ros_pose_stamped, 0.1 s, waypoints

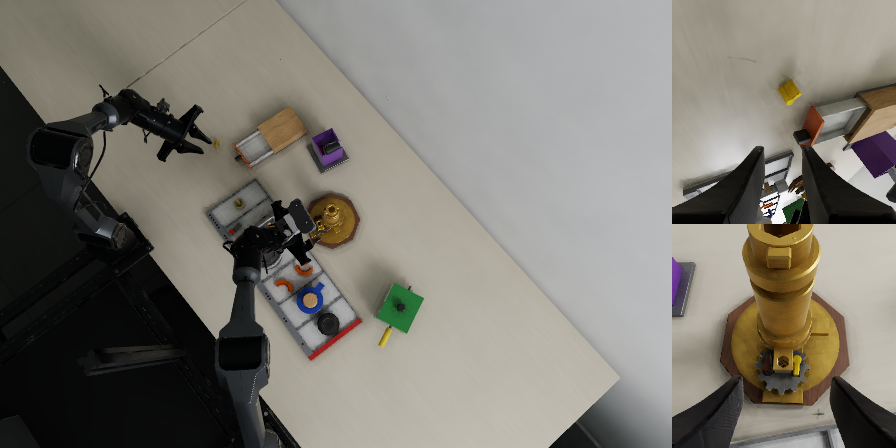R 386 37 70, 62 -11 -77, -19 -98 -1, 62. L 304 374 72, 41 -46 -79, 91 11 40, 27. Camera 278 -204 1387, 12 16 -98, 79 -61 0
right_pose: {position: {x: 0.3865, y: 0.0372, z: 0.0698}, orientation: {x: 0.937, y: -0.092, z: 0.335, w: 0.027}}
right_gripper: {position: 0.0621}
left_pose: {position: {x: 0.3036, y: 0.3744, z: 0.0719}, orientation: {x: 0.666, y: 0.672, z: -0.022, w: 0.323}}
left_gripper: {position: 0.0272}

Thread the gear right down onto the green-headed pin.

right_pose: {position: {x: 0.3883, y: 0.0418, z: 0.0675}, orientation: {x: 0.936, y: -0.097, z: 0.337, w: 0.032}}
right_gripper: {position: 0.0625}
left_pose: {position: {x: 0.3071, y: 0.3712, z: 0.0879}, orientation: {x: 0.683, y: 0.651, z: -0.010, w: 0.332}}
left_gripper: {position: 0.0273}
